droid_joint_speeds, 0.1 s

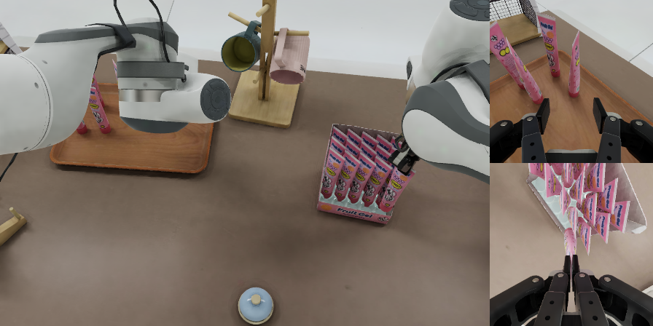R joints 66 -9 -42 -122 -10 115 -19, 482 -227 193, 2 -3 -100, 76 -65 3, 5. L joints -21 18 -8 -112 72 122 -121, 667 332 118, 51 64 -58, 79 -62 0, 57. Camera 2 2 851, 57 7 -82, 12 -99 -1

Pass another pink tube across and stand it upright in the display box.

[-0.05, 0.00, 0.04, 0.00, 0.02, 0.00, -0.01, 1.00, 0.01, 0.16, 0.06, 0.14, 0.04, -0.06, -0.06, 0.34]
